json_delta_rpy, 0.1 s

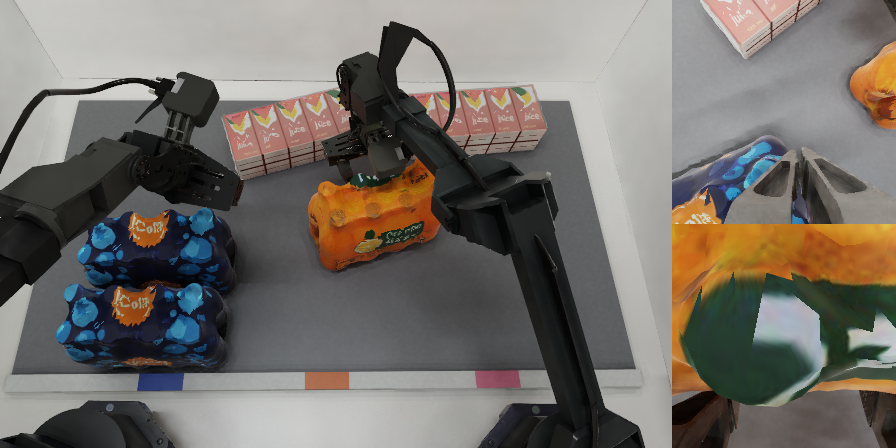R 445 -76 82, -33 -16 -93, -32 95 -5, 67. L 346 160 247, 43 -19 -88, -38 -92 1, 0. Camera 5 -2 852, 42 -1 -91, 0 -100 1

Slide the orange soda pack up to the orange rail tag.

{"right": {"position": {"x": -5.5, "y": -3.9, "z": 0.2}, "rotation": {"roll": 0.0, "pitch": 0.0, "yaw": -3.2}, "grip": 1.00}}
